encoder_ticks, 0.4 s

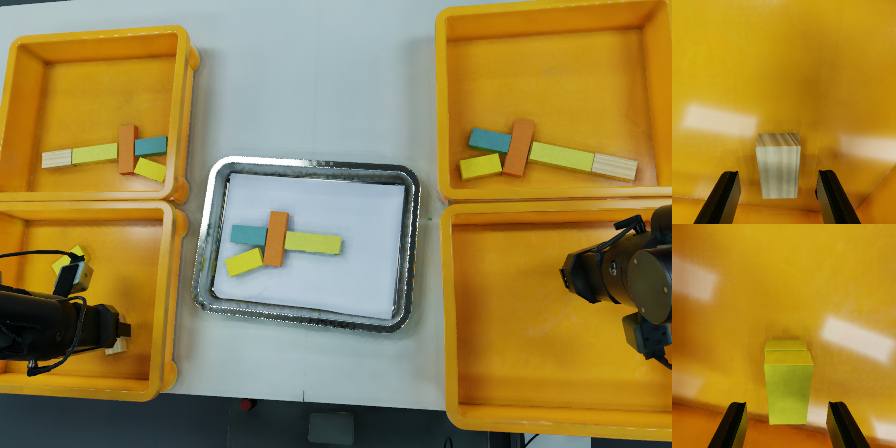R joints 5 -64 3 -99 -62 55 77, 213 -453 38, 13 5 -99, -35 94 1, 53. L joints -37 81 -78 -127 39 53 3, 90 287 26, -14 -3 -99, 21 -98 0, 53. Camera 154 -198 720, 17 16 -97, 3 -99 -15
2110,1320,2082,917,1338,2670,2920,53,1632,2964,1166,607,2492,2646,2080,53

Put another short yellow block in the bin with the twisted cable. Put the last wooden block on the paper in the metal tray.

2100,1327,2091,927,1344,2668,2917,0,1638,2953,1164,620,2483,2642,2075,0
